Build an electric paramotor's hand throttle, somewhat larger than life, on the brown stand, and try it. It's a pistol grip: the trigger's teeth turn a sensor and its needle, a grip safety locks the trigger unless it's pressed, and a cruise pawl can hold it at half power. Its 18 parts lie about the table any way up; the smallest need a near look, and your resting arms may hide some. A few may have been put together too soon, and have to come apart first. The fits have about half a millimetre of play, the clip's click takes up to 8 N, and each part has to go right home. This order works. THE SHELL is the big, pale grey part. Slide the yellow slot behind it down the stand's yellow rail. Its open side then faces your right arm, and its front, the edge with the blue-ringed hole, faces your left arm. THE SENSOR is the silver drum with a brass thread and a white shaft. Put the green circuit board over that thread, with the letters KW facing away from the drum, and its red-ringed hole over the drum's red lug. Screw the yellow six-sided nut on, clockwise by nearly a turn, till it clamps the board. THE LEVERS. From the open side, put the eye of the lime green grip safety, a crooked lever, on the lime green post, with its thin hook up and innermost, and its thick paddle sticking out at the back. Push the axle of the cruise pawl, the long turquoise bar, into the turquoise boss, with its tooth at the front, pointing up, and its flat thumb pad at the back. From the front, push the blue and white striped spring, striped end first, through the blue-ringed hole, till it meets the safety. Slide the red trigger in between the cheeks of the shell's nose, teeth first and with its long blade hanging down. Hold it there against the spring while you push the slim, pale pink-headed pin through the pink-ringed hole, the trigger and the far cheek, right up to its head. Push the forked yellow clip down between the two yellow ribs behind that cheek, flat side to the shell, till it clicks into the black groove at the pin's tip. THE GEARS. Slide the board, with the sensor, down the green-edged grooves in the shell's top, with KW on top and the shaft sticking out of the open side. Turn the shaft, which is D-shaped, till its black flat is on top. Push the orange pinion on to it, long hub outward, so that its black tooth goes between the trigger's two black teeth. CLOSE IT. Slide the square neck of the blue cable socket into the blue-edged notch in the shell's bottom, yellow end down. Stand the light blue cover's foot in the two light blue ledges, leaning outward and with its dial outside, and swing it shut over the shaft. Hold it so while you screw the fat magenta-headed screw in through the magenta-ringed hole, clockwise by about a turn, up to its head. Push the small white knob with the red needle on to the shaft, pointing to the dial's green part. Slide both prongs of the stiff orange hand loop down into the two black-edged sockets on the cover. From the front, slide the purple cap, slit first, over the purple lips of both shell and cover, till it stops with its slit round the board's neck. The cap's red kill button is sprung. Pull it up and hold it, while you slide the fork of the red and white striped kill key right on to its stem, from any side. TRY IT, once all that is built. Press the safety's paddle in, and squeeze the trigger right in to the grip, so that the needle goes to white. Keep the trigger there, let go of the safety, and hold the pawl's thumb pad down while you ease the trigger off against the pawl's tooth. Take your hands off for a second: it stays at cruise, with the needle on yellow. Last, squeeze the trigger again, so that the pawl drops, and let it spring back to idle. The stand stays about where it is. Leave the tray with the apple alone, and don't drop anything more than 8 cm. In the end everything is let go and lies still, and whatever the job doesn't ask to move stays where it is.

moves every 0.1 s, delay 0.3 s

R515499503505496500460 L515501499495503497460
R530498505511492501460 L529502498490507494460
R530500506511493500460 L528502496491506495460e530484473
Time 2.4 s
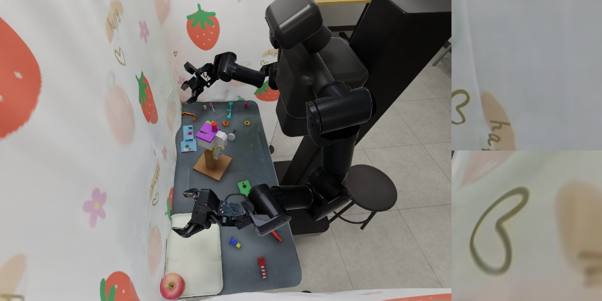C556 R441700473423556470463500593107e566668477 L460669307405526515516502599107e590667330

R532502505510493500480e531485529 L528503496491506495478e532480473
R535500505512491501493e534481532 L534505497488508493491
R532503506511492499500 L529503497490506494500
R532502505511493499500 L528503497491506495500
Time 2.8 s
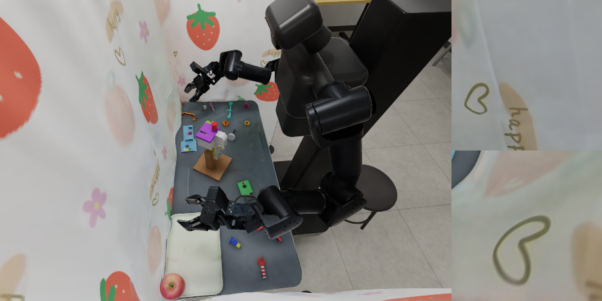C556 R450698475424558470456488589063e574665483 L469669307408533519524511596064e598663324

R534499507512491500500 L533503497489507494500
R531501506510493500500 L528503496491506494500
R532502507511493500500 L528502498491506494500
R536499506512491500500 L533502497489507494500
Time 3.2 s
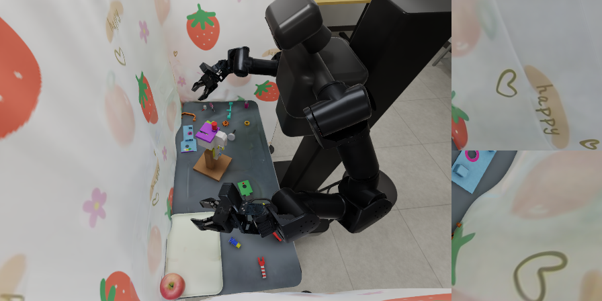C556 R462697477427562471446474580059e586658492 L481670306413544522535522591059e609656317

R531501506510493499500 L529502498491506495500
R532501506510493499500 L529504497491506494500
R535499507512492501500 L533503497489508493500
R531501507510493500500 L528502497490506494500
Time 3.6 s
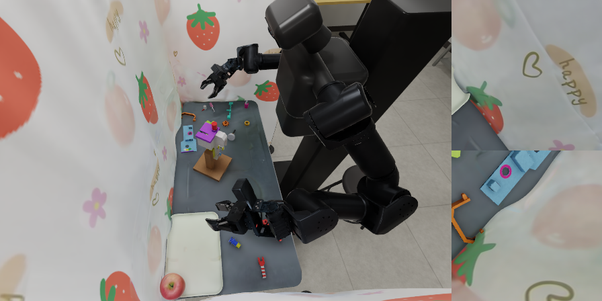C556 R474697479429565473438461569059e597650497 L493671305419554524545531584059e619648315

R533502506510493499500 L528503497491506495500
R535499507513492500500 L533503498490508494500
R532501505510493499500 L529503496491506494500
R532501505510493499500 L529503497491506494500
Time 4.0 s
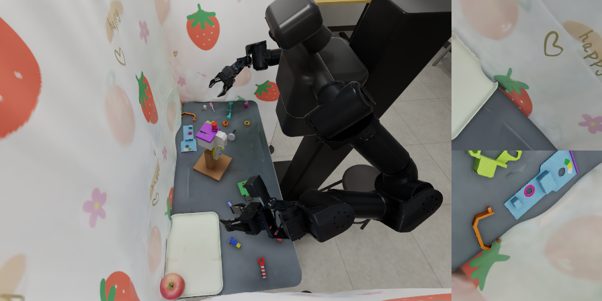C556 R486696481431568476433451555059e607639501 L505672304426563523555538574059e628639314

R535499507512492500500 L533503497489507494500
R532500506509493499500 L529503497491505494500
R533501507510493499500 L530503496491506494500
R535499508512492500500 L533502496490508494500
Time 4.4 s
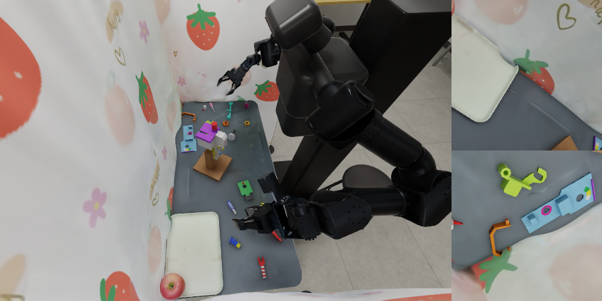C556 R498694483432570480428442538059e616627502 L516673303433572521566543562059e635629316

R532500506509494499500 L529503495492505494500
R533500506510494499500 L529504493491505494500e512470505
R536498507512492500500 L532504492489507493500e512465505
R532500506509494499500 L529504492491506493500
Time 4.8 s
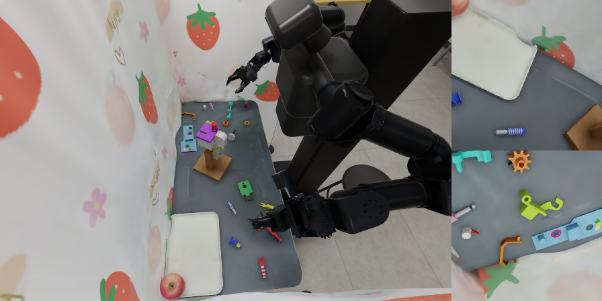C556 R510694486433572483426436521059e622614501 L529674301441579517574545550059e641619320

R531500507510494499500 L525505488492506494500
R530498506511493500500 L524506483491506495500
R530499505509494499500 L523506483491505495500
R519500503505497499500 L514504490495502496500e501480496
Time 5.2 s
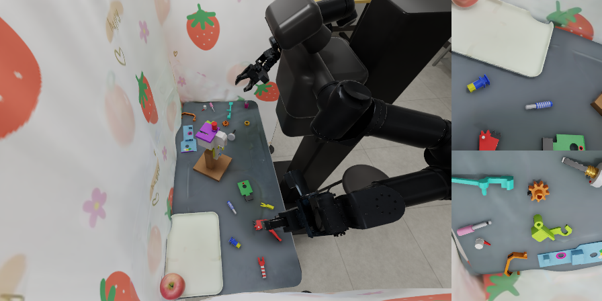C556 R521693488434574487426433503059e627602498 L539675299449585511582544536059e645609322

R509501502e497488505 L509504490496502497500e499482491
R502500500e495492509 L508504488495504497500
R502501498 L507504488496503497500
L505503490497502498500
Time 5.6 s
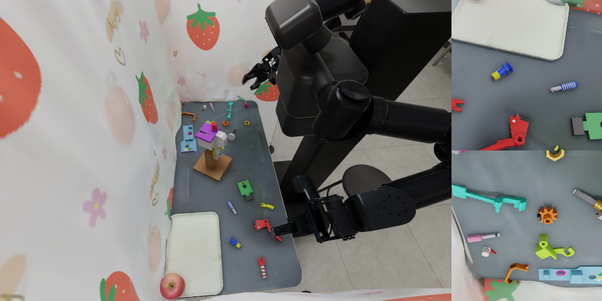C556 R530692490434575491426433491059e629593495 L546677293454589505586543527059e646602322

L504503492497502498500
L504502492497502498500e498491493
L504502493497502498500e498490493
L505503493497502498500
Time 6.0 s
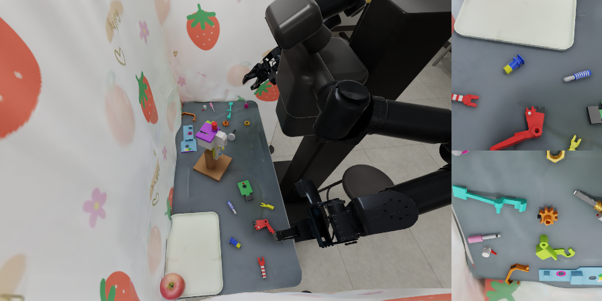C556 R530692490434575491426434491059e628591497 L549679289458591502589541521059e645599320

Re497497505 L504502494498502499500
Re497497505 L502501496
L501500498
hold
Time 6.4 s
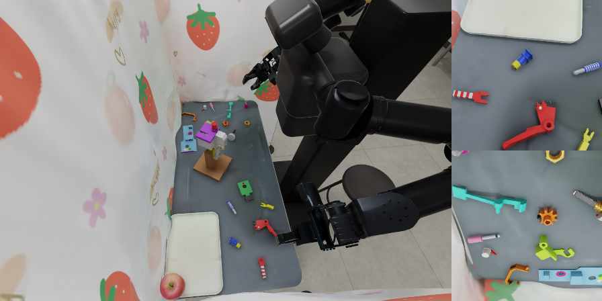C556 R530692490434575491426434491059e628591497 L550680287460591500590540517059e645597318

hold
R491499489500501497500 L487500508503503499500
R483499477501503495500 L474499516506506498500
R476496469501502496500 L467498520507507498500
R475496468500503496500 L467498521507507498500
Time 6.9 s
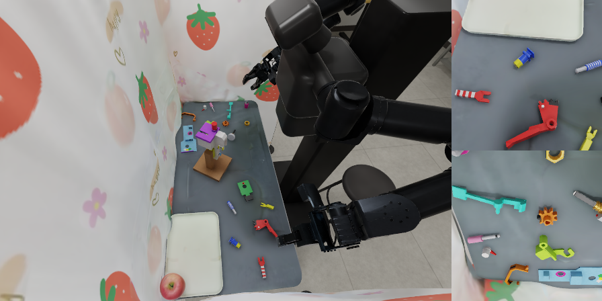C556 R531693490436576491424435491059e627592498 L550680286460592500591539517059e644597316

R474496469500503496500 L467498521507508498500
R473495468499503497500 L468498521507508498500
R472495468499503497500 L468498519507507498500
R472495468499503497500 L468498519507507498500
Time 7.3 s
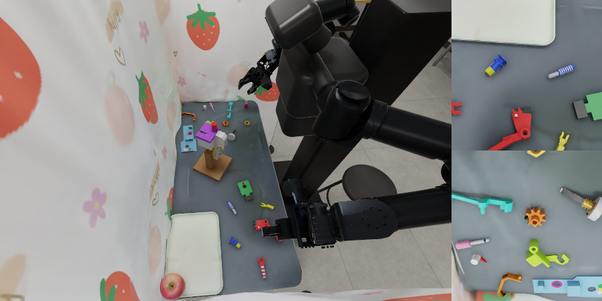C556 R524693480444583497418444493059e627605498 L538680294465593513593534512059e637601304

R472494468499503498500e479563479 L468498519507507498500
R472495468500503497500 L468499519507507498500
R472496469500503497500 L468499519507507498500
R471495468499503498500 L469499518506507497500
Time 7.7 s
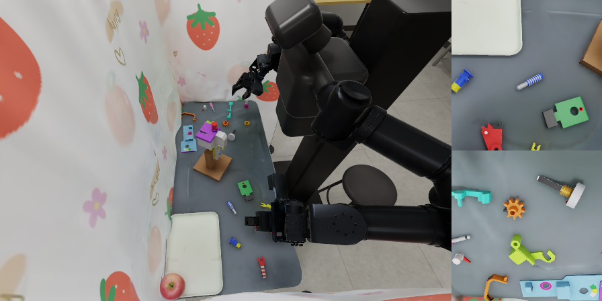C556 R516692468451587500413451496059e621627494 L526679302470592527595530506059e624605290

R472495469e460544483 L481499510503504498500
R474496471e462533492 L493499503
R478496476
R487498486
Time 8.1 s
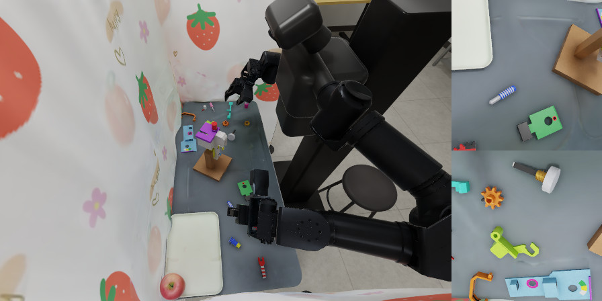C556 R507692457458590504409458499059e611648483 L514678310476590537597526500059e610607280

R489498488e481511501
R491499489e478511503
R489498489
R491499491
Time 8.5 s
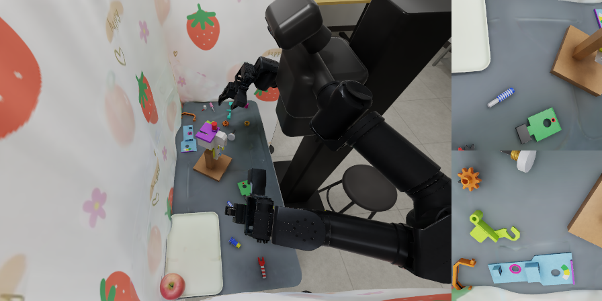C556 R501691448457590503410457499059e600657479 L513678310476590538597526499059e608607279

R493499493
R494499493e485506503
R495499494e484505505
R494499494
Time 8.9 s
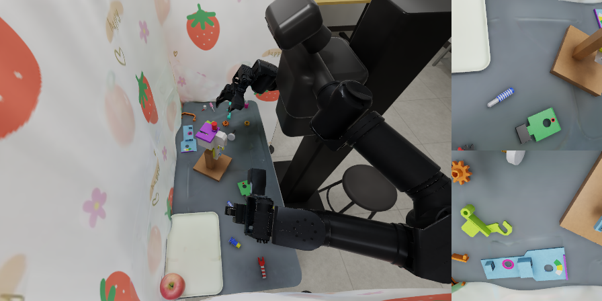C556 R498690445456590503410456499059e594661479 L513678310476590538597526499059e608607279

R494499495
R496500497
R498500499
hold
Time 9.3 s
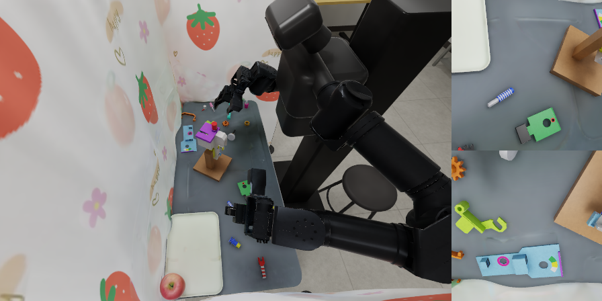C556 R496690442456590503410456499059e590662479 L513678310476590538597526499059e608607279

Re496501503
Re496501503
hold
hold
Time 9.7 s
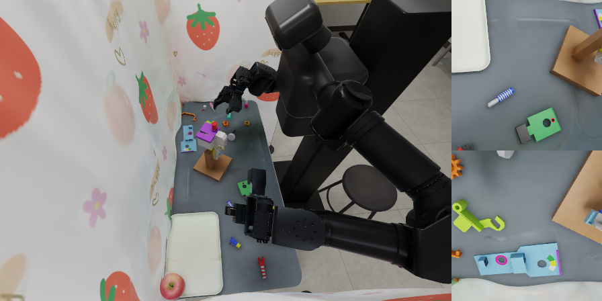C556 R495690441456590503410456499059e589663478 L513678310476590538597526499059e608607279

hold
R498493493494497496487
R497487484488494493487
R491480484486493494492
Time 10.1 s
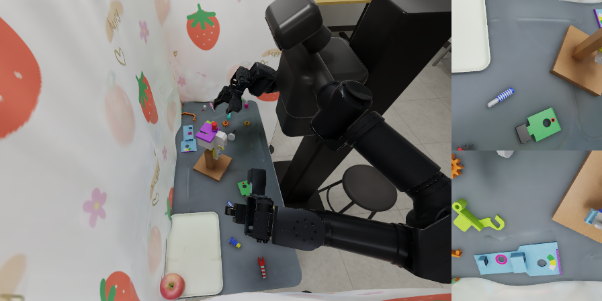C556 R495690441456590503410456499059e588663479 L513678310476590538597526499059e608607279

R491480484486493494500e469505510
R489480486487494494500e466504512
R490480485487493494500
R490480485487493494500
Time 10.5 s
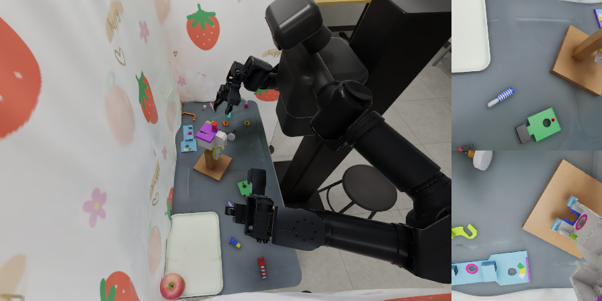C556 R495686434468593483406467498047e582665480 L513678310476590538597526499059e608607279

R490480485487494494500
R490481484486494494500e467498513
R491481484486494493500e466495516
R491482487488493494500
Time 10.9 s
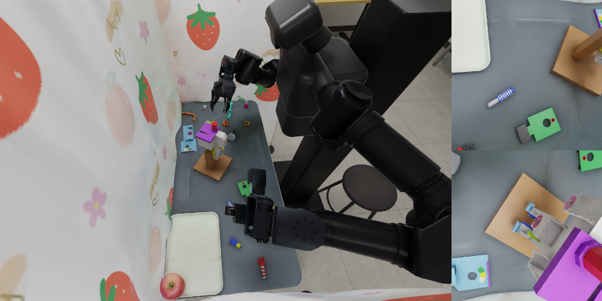C556 R493679427481591462403477493047e570666483 L513678310476590538597526499059e608607279

R491481484487493494500
R492482483486494493500e476498501
R491482483486494493500e475496503
R492483485487493493500
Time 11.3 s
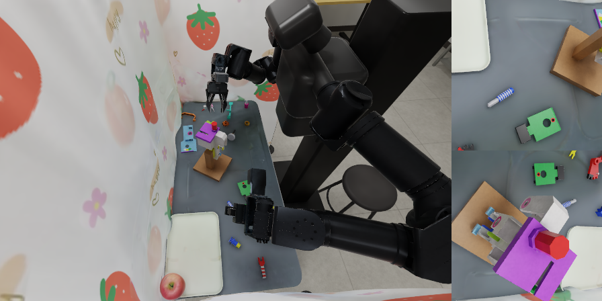C556 R491672420497582443402486486047e559666485 L513678310476590538597526499059e608607279

R492483483486493493500
R493484481486494492500e481498495
R494485480486494492500e480496499
R496493486492496495500
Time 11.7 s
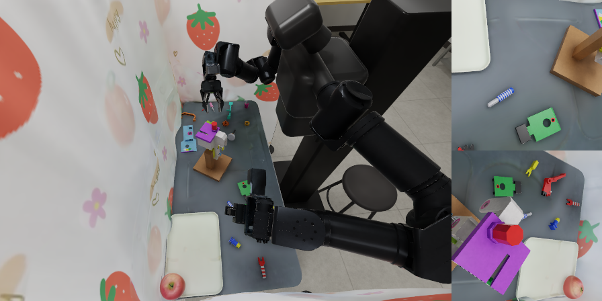C556 R489665412513568428403494478047e551665483 L513678310476590538597526499059e608607279

R498499488496498498500
R502501489497498499500e494496509
R502501491498499499500e493493515
R501503496500499499500
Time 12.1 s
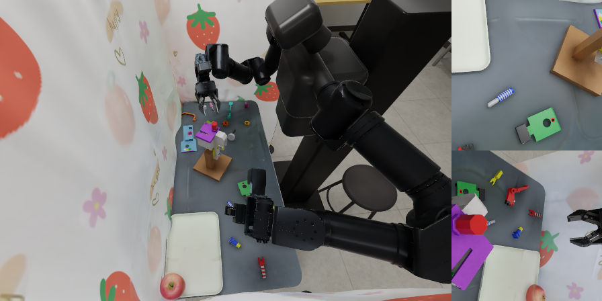C556 R487661406524554419404499471047e545665481 L513678310476590538597526499059e608607279

R502502494499499499500
R502501493498499499500e494495510
R502500493e493493514
R500502500
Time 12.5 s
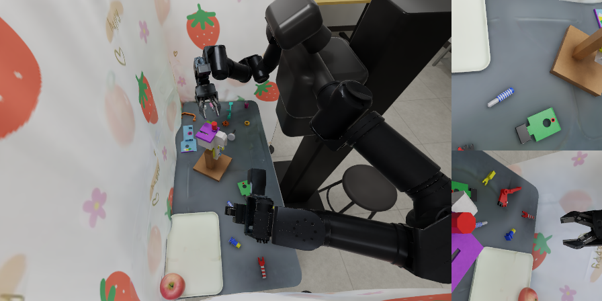C556 R488662402525551418405499470047e543663484 L513678310476590538597526499059e608607279

hold
hold
hold
R503503493
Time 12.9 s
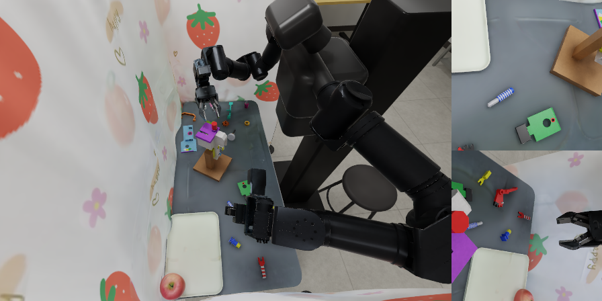C556 R488662400526550417405499469047e542662487 L513678310476590538597526499059e608607279

R505506488
R505505489
R504504491e498498504
R503505492e497497505
R503505494
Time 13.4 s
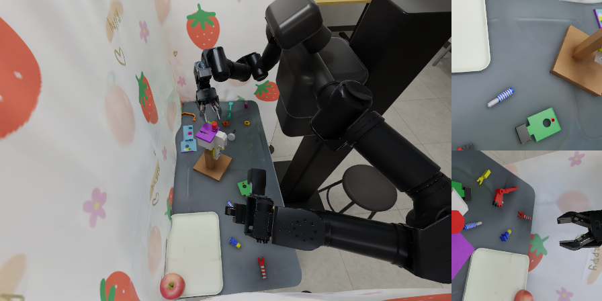C556 R489663398526550418405499469047e542662486 L513678310476590538597526499059e608607279

R503503494
R502503494
R502503494
R502503494
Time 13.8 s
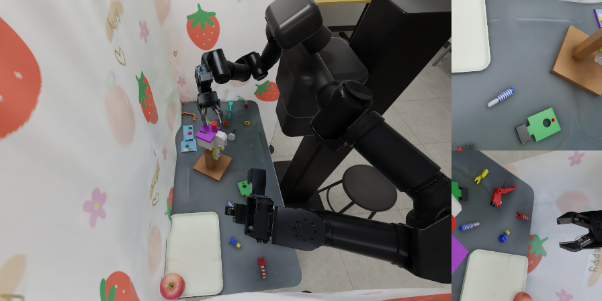C556 R491665395527550418405500469047e542662487 L513678310476590538597526499059e608607279

R501502496
hold
hold
hold
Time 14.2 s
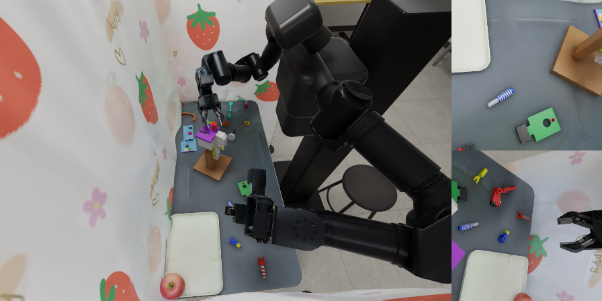C556 R491666393527550418405500469047e542662486 L513678310476590538597526499059e608607279

R500500500499500500460
R500500500499500500460
R500500500500500500466
R500500500500500500480
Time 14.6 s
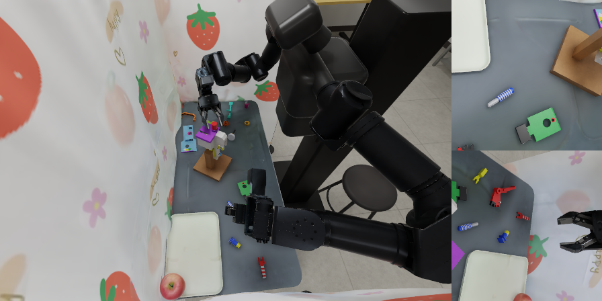C556 R491666392527550417405500469041e542662486 L513678310476590538597526499059e608607279

R500500500500500500480
R500500500500500500480
hold
hold
